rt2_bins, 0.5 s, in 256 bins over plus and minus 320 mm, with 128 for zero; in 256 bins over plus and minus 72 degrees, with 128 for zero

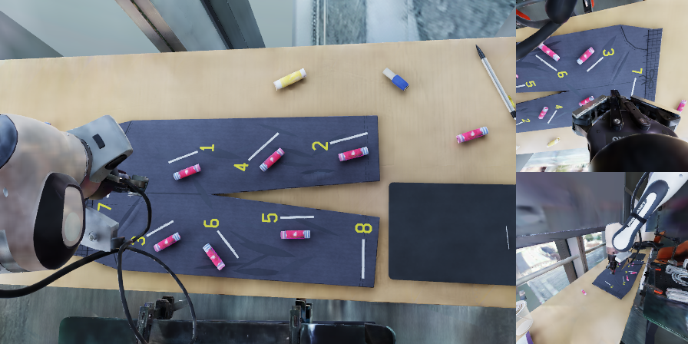R 562 179 67, 2 -1 -100, 15 99 0, 1. Camera 454 -191 850, 17 18 -97, 5 -98 -17

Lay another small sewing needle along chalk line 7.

0 130 140 118 128 128 125 254
